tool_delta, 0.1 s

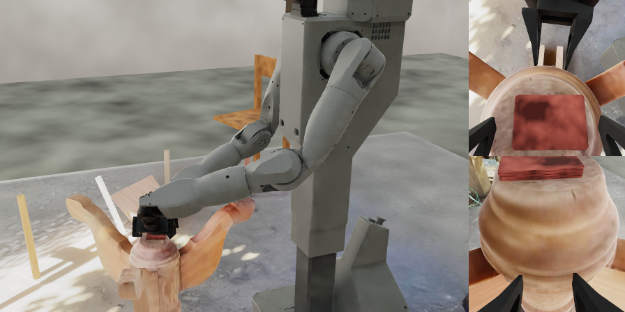R -267 969 1770, -8 41 -91, -100 -1 8, 44. L -270 890 1676, -3 76 65, 100 0 3, 89. Camera 1666, 0 34 94, 100 0 0

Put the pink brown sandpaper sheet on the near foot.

R502500504499500501501 L501503510500500500499
